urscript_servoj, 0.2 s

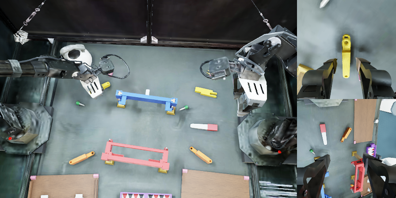R joints -35 -24 14 23 108 -23, 37 -268 308, -37 6 -93, -92 9 37, 57. L joints 36 3 45 -3 27 6, 189 202 24, 14 -23 -96, 85 52 0, 35. Camera -184 -12 924, 35 0 -94, 4 -100 1
servoj([-0.6182, -0.4248, 0.2413, 0.3950, 1.8889, -0.4021]) # right
rq_move(28) # right
servoj([0.6266, 0.0576, 0.7786, -0.0503, 0.4703, 0.1080]) # left
rq_move(115) # left

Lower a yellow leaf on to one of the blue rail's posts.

servoj([-0.5910, -0.4901, 0.2988, 0.3349, 1.8710, -0.3813]) # right
rq_move(24) # right
servoj([0.6282, 0.0673, 0.7852, -0.0474, 0.4575, 0.1137]) # left
rq_move(113) # left
